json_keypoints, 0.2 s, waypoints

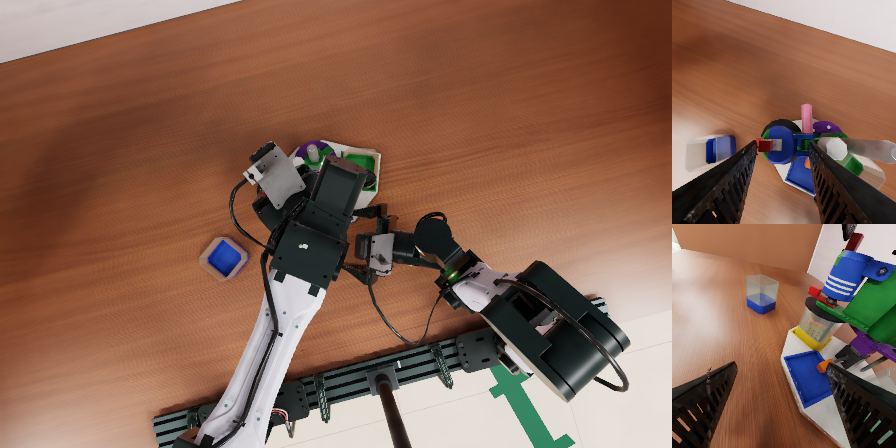R 267 3 61, 38 87 -32, 92 -33 21, 93. L 375 84 174, 57 28 -77, 40 -91 -3, 53. Camera 263 22 888, 4 -1 -100, -26 -97 0
{"right": {"points": [221.6, -100.7, 99.3, 215.1, 21.8, 48.5, 319.6, -15.3, 72.5]}, "left": {"points": [306.6, 50.8, 267.1, 390.0, 50.2, 173.3, 360.3, 117.4, 175.3]}}

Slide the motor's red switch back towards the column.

{"right": {"points": [221.5, -100.9, 98.8, 214.6, 21.8, 48.3, 319.6, -15.4, 72.3]}, "left": {"points": [309.5, 54.8, 265.6, 393.1, 52.0, 171.8, 362.7, 119.7, 172.1]}}
